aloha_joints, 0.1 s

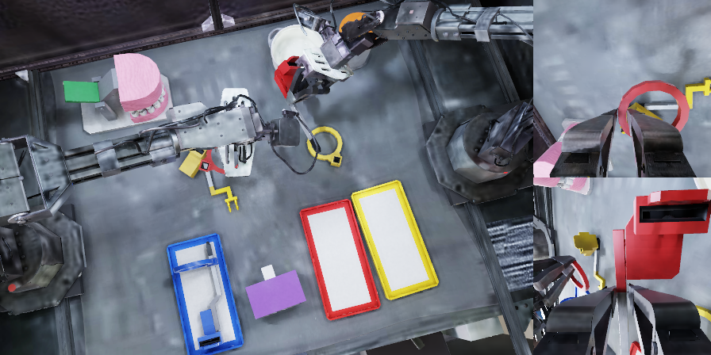R joints -46 -1 39 66 42 -16, 176 -107 113, -13 72 -68, 16 -66 -73, 9. L joints 9 25 -8 17 77 14, 131 38 99, 29 11 -95, -95 19 -26, 8. Camera -159 20 887, 24 -5 -97, -23 -97 -1
[0.153, 0.444, -0.140, 0.302, 1.346, 0.236, 0.12, -0.803, -0.014, 0.674, 1.147, 0.734, -0.275, 0.14]

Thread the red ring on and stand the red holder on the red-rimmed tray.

[0.080, 0.439, -0.103, 0.440, 1.336, 0.144, 0.00, -0.771, 0.097, 0.484, 1.010, 0.735, -0.061, 0.00]
